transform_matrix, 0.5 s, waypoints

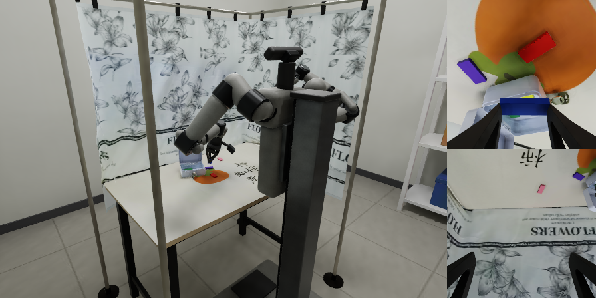R 274 -252 349, 55 4 -83, 0 100 5, 89. L 408 24 88, 21 19 -96, -67 75 1, 43. Camera -625 811 618, 72 -61 -34, -65 -76 0
right matrix: -0.833 -0.002 0.554 0.274 0.028 0.999 0.045 -0.252 -0.553 0.052 -0.832 0.349; gripper: 0.089
left matrix: -0.717 -0.666 0.206 0.408 -0.638 0.746 0.192 0.024 -0.282 0.006 -0.959 0.088; gripper: 0.043

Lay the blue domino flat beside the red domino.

left matrix: -0.162 -0.985 0.061 0.379 -0.942 0.173 0.287 -0.006 -0.293 -0.011 -0.956 0.057; gripper: 0.033
